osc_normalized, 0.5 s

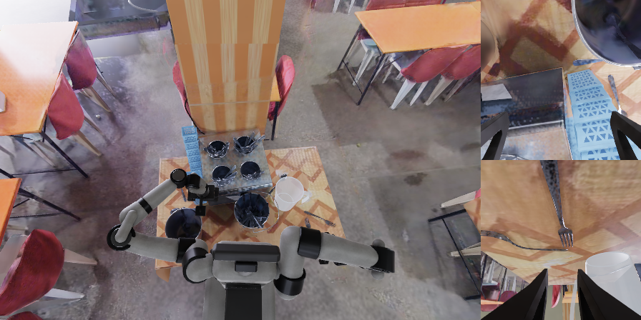R 204 -376 100, 56 8 -82, -9 100 3, 26. L 307 188 268, 1 1 -100, -2 100 1, 89. Camera -121 23 1398, 50 0 -87, 4 -100 2

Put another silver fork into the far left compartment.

[-0.076, -0.039, -0.118, -0.034, 0.019, 0.077, 0.40, 0.000, 0.000, 0.000, 0.000, 0.000, 0.000, -0.99]
